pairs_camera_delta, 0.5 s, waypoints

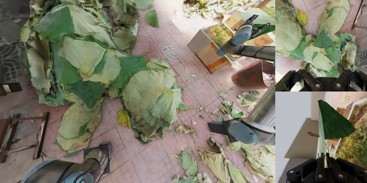R 918 -586 649, 63 -69 36, -2 44 90, 11. L -351 -8 194, -14 -23 96, -99 10 -12, 88. Camera 826, 8 -28 -96

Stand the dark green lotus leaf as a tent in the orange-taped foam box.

R: position x=+97 y=+2 z=+15 rotation rx=-1.5 ry=+3.9 rz=+10.3 grip=-1
